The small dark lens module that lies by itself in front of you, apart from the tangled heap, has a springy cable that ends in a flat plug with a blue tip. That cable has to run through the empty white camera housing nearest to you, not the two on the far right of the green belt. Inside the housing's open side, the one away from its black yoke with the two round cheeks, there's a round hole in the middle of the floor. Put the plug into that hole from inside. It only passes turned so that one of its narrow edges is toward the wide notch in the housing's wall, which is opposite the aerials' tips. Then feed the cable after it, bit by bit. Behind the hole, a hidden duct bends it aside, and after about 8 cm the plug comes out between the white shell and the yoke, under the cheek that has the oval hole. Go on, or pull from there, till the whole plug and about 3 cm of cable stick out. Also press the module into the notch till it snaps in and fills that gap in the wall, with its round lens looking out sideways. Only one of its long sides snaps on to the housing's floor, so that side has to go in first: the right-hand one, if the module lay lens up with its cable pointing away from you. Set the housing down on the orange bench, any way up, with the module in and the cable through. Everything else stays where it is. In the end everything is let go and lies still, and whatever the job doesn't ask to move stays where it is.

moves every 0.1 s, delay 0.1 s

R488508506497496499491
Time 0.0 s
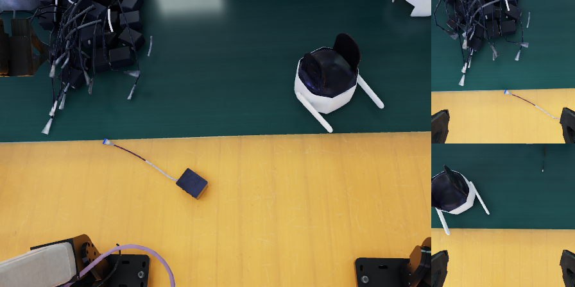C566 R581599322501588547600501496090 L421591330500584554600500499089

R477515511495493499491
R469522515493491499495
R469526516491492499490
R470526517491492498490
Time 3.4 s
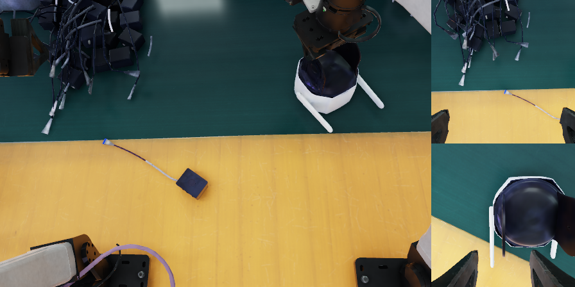C566 R535632346495599511590500545041 L421591330500584554600500499089

hold
hold
hold
hold
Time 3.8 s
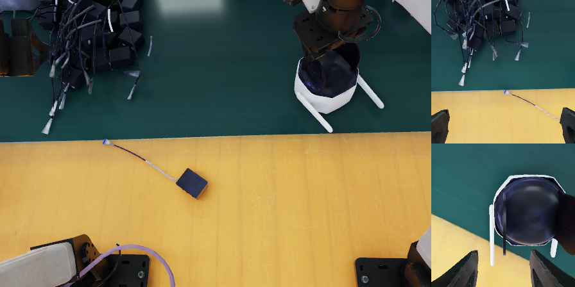C566 R535632345495599510589500545041 L421591330500584554600500499089

hold
hold
R499509502496500498494
R498517504493500497494
R498517503493500497500
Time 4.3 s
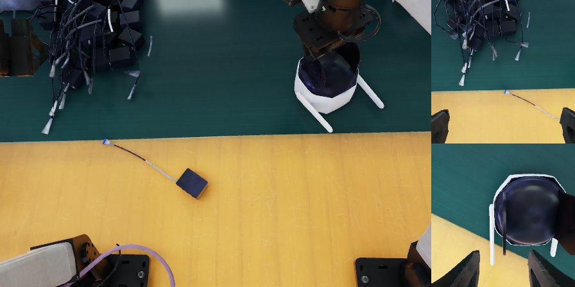C566 R534634347496600508589500545036 L421591330500584554600500499089

R500518499493500497494
R501512497494500497494
R500510499496500497500
R500508499497500498500
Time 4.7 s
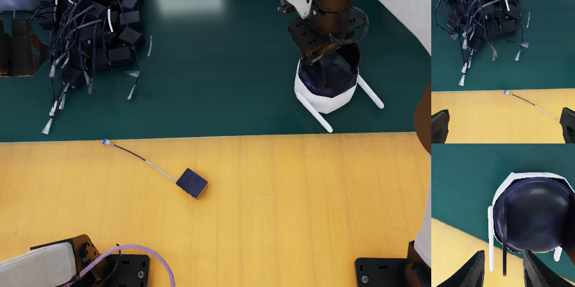C566 R534639347499600501589500545030 L421591330500584554600500499089

R501509498497500498495
R502508498498501499495
R502509498
R501510498
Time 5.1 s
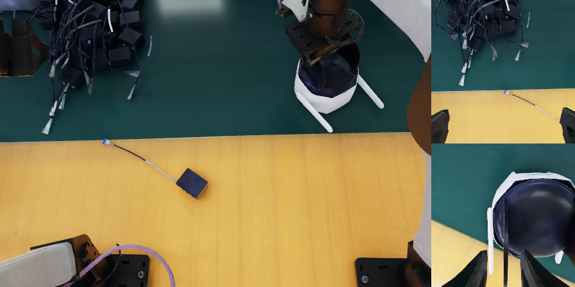C566 R534641347500600500589500546026 L421591330500584554600500499089

R501513498
R502512497
R502509498
R501506498
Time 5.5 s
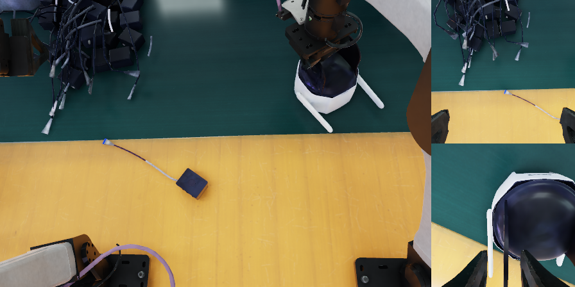C566 R534642347500600500589500546026 L421591330500584554600500499089

R501506498
R502506498
R502506498
R502505497
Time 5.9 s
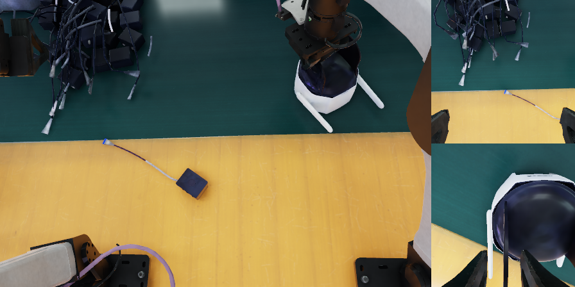C566 R534643347500600500589500546026 L421591330500584554600500499089

R501504498
R501502499
hold
hold
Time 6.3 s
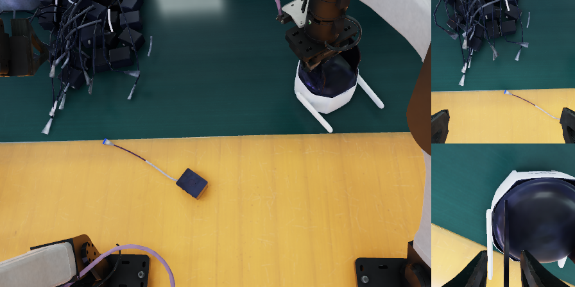C566 R534644347501600499589500546026 L421591330500584554600500499089

hold
R500499500500500500474
R500499500500500500474
R500499500500500500491
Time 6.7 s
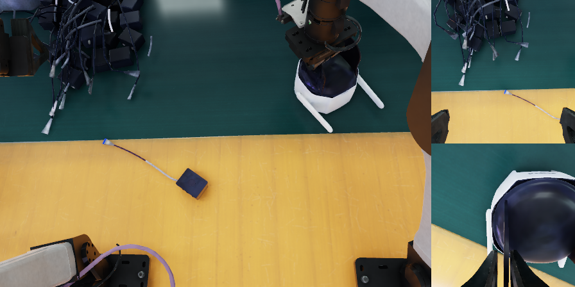C566 R534644347501600499589499545003 L421591330500584554600500499089

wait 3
R500496500
R500492500
R500489500
R500486500
R499486500500491500498
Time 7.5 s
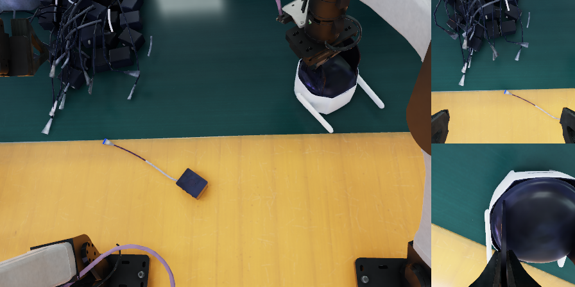C566 R534643346501600498589500545003 L421591330500584554600500499089

R499488501501482501498
R499490501501464501498
R499492501501450501498
R499492502501447501498
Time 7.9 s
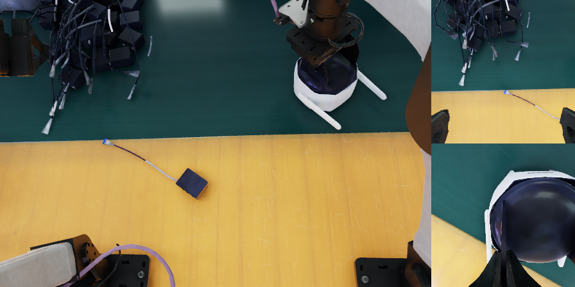C566 R535642347502600498576500565003 L421591330500584554600500499089

R499492502501450501498
R499492502501454501498
R499492503502456501498
R499491503502457501498
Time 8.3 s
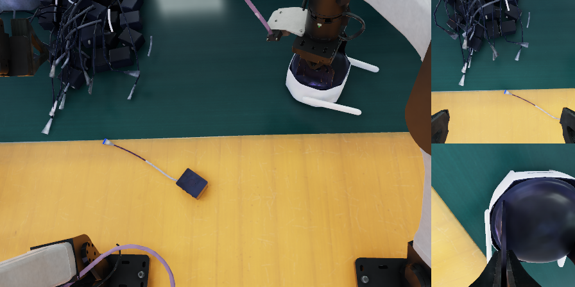C566 R536643349502600498540501592003 L421591330500584554600500499089

R499491503502458501498
R499491503502458501498
R499491503502458501498
R499491503502450501498
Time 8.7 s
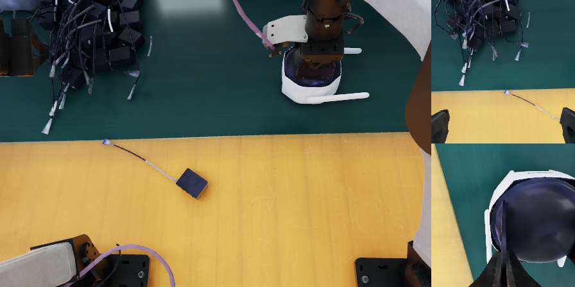C566 R536643351501600498502502600003 L421591330500584554600500499089

R499491503502442501498
R499491503502445501498
R499491503502452501498
R499494503502467501498
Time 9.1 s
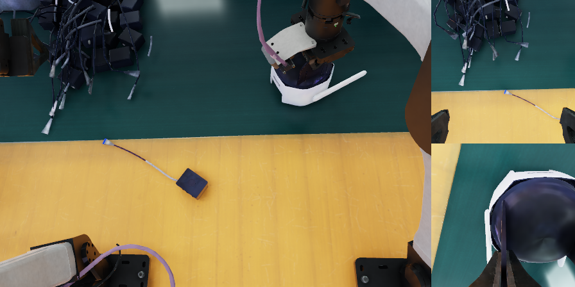C566 R535643353501600498455502589003 L421591330500584554600500499089

R499497503502480501498
R499498503502489501498
R499501503502493501498
R499504502502495501498
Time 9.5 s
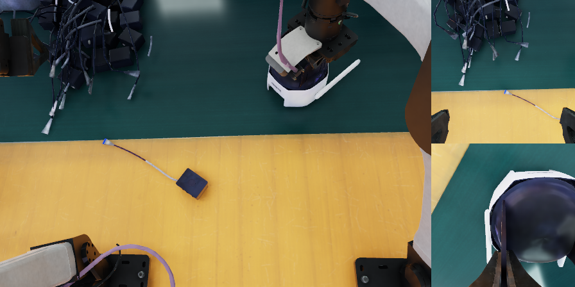C566 R535643354501600499442501582003 L421591330500584554600500499089

R499504501501497501498
R499502501
hold
hold
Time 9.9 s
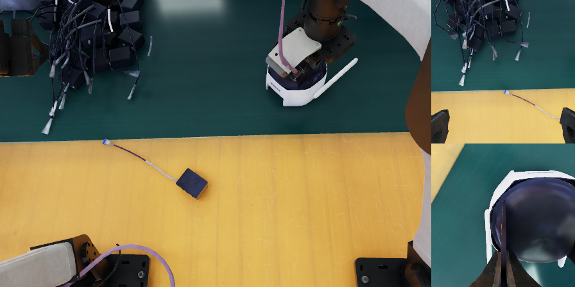C566 R534644355501600500441500581003 L421591330500584554600500499089

hold
hold
hold
R500500498
R500500498
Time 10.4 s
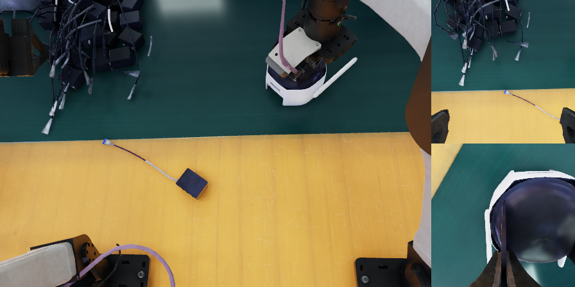C566 R534644355500600501441500581003 L421591330500584554600500499089

R500500497
R500500497
R500500497
R500500498
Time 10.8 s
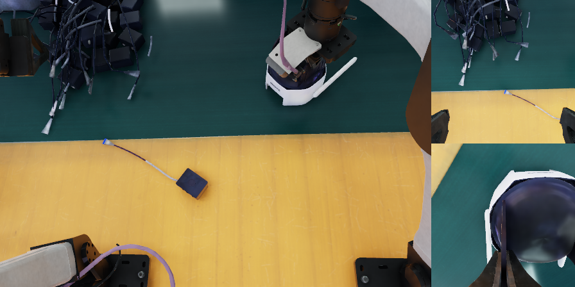C566 R534644355500600501440499580003 L421591330500584554600500499089

R500500498499500500519
R500500498499500500519
R500500498499500500514
R499497501
R499497501
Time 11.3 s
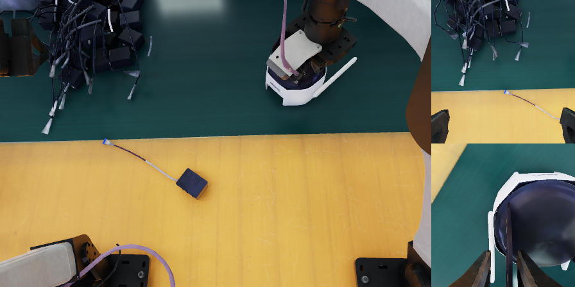C566 R535645354501600499440501580020 L421591330500584554600500499089

R499497502
R499497503506500494500
R499497503511500488500
R499498503515500483500
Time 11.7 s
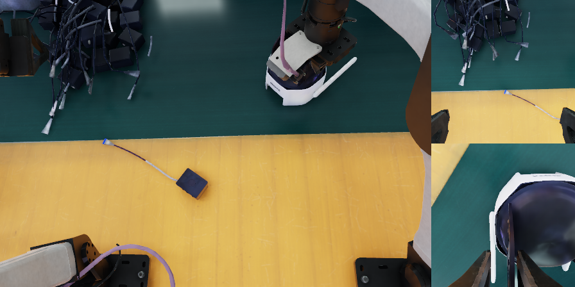C566 R534646354504600500439502579020 L421591330500584554600500499089

R501494505518501480500
R503489510522502480500
R506487513524503479500
R508488513524504479500
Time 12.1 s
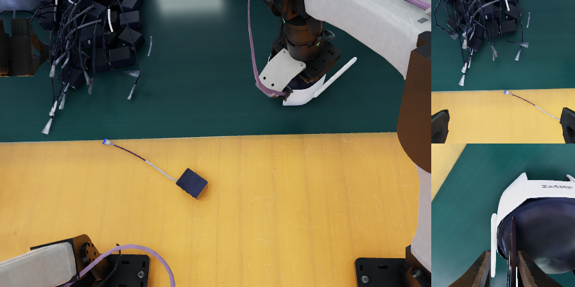C566 R532646351522597512437504577020 L421591330500584554600500499089

R507488514524504479500
R507487514525503479500
R507486513525503479500
R507486512525503479500
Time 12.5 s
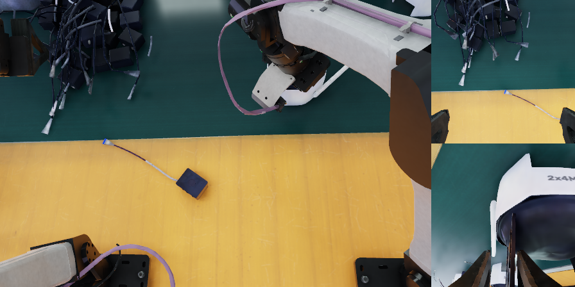C566 R531645351540587528436504577020 L421591330500584554600500499089

R507486512525503479500
R507487512525503478500
R508490511525503478500
R507494510524502477500
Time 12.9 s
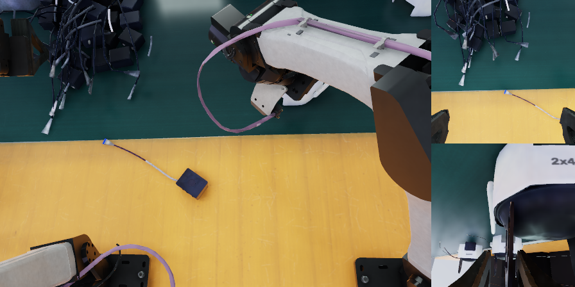C566 R530642351554572544437500578020 L421591330500584554600500499089

R508498509523502476500
R506497509523502476500
R506495508523501476500
R506492506518501482500
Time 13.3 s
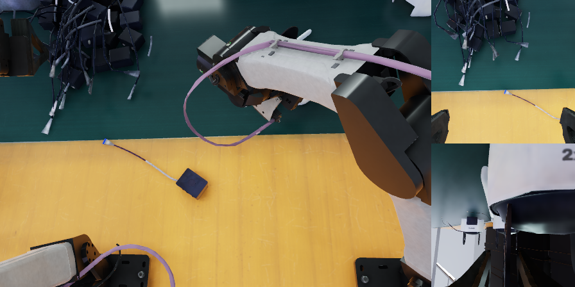C566 R530643352567552553438500578020 L421591330500584554600500499089

R505489505514500487500
R504487505510500492500
R503489505508499494500
R502491505506499494500
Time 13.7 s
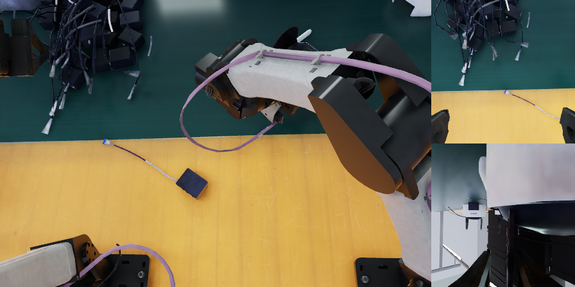C566 R531642351570544556439498579020 L421591330500584554600500499089

R501492505506499495500
R501494504505499496500
R500496503503499497500
R499498502
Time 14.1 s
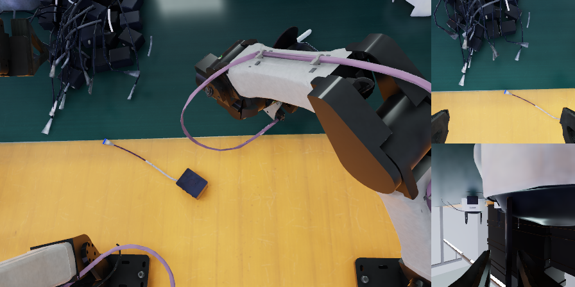C566 R531640352571539558438496578020 L421591330500584554600500499089

hold
hold
hold
hold
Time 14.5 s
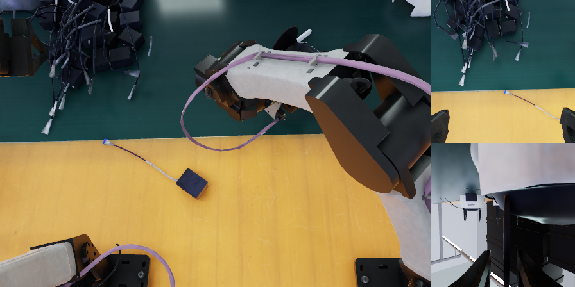C566 R531640352572537559438496578020 L421591330500584554600500499089

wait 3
R500501499499500500479
R500501499499500500479
R500501500500500500493
hold
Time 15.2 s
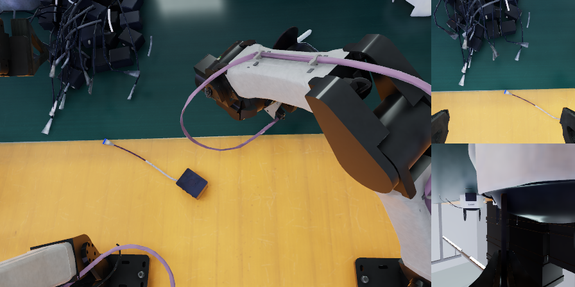C566 R531640352572537559438496578003 L421591330500584554600500499089

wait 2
R500490497495501506498
R499479494490503513498
R498473489487504518498
R498469484484505523498
R499468478484506524498
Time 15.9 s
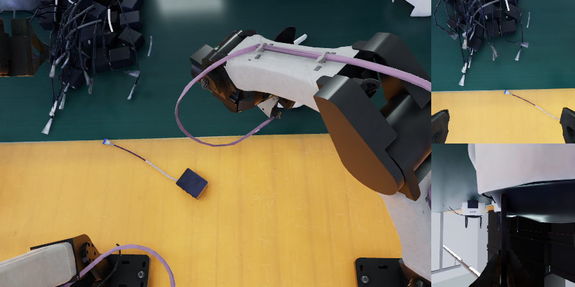C566 R529638351568551552440498580003 L421591330500584554600500499089

R500467475486506524498
R500470472487506524498
R499473470487506525498
R497476470487506525498
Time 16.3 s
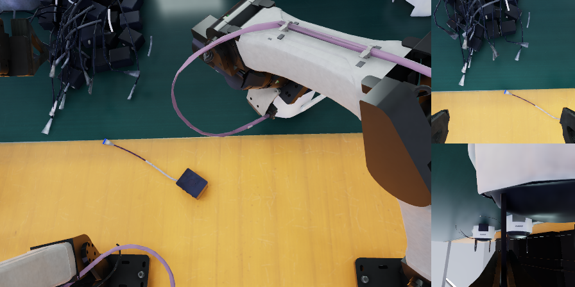C566 R530633344558572538445500583003 L421591330500584554600500499089

R496478471488506526498
R495480471489506527498
R494482471489506528498
R493485470489506528498
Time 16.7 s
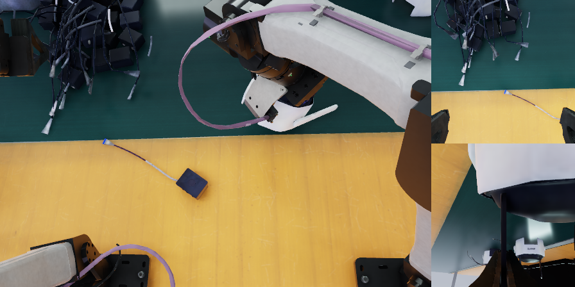C566 R531630337543587524450501587003 L421591330500584554600500499089

R492488468489506528498
R491493467488505528498
R490494467489505529498
R489495471491505528498 L508511493501503500500
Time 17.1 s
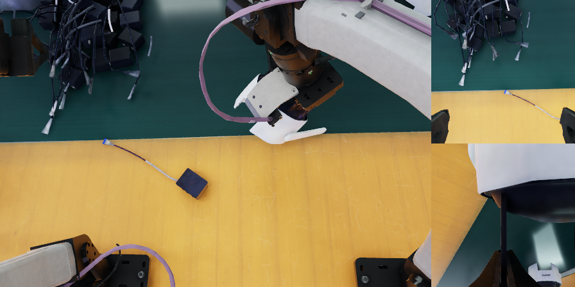C566 R532631329525596509456504590003 L421591330500584554600500499089

R487494476493504527498 L517521486501506500500
R484494482495504526498 L523527480502508499500
R483495484496503526498 L524523480505509499500
R483496484497504526498 L524521483507509499500
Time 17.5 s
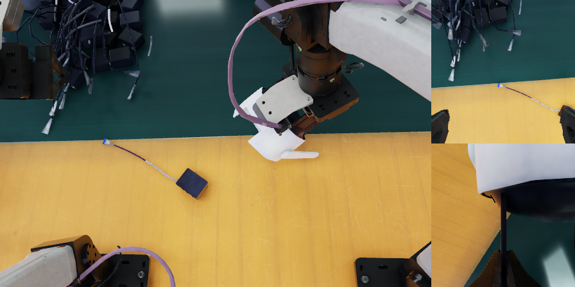C566 R532633322510599498461506592003 L427601323505585552600500492089

R483495484497503526498 L524522485506509499500
R482495484498503527498 L525523486506509498494
R481495485498503528498 L524524486506509498494
R480496485498503527498 L524524486505508498500
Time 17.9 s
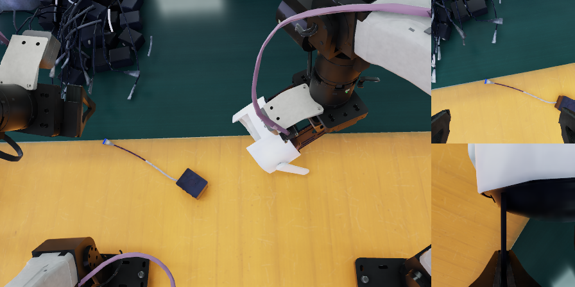C566 R533636316495599490464507593003 L436611316511584553598500480085

R479496486498503528498 L524524486505508498500
R478496486499503529498 L524524486505507498500
R478496484498503529498 L522525486505506498500
R478496482497502529498 L521524486505505498495
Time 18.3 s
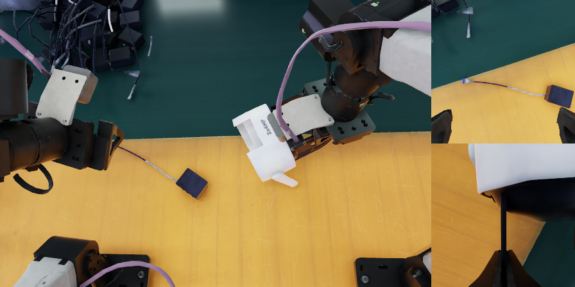C566 R533640311479597487469506595003 L445620309520582553594499467084

R477497482497502529498 L521525487505505498495
R477497484498502529498 L520525487505504498500
R478497485499503530498 L520525487505504498500
R478497486499503530498 L520525488506503498500
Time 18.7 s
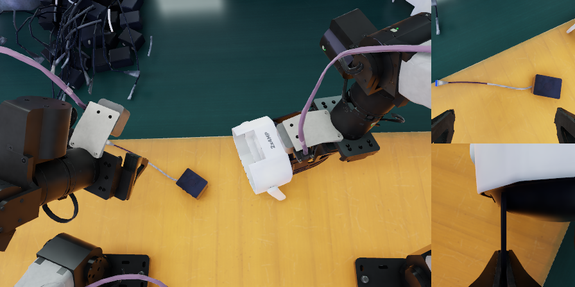C566 R531644304463591481471508595003 L453630301527580553590499456080

R479497487500503529498 L519524489505502498500
R479499489500503530498 L517526491505501498500
R480501491500503531498 L516527493505501497500
R482499494501502529498 L513523496506499497500
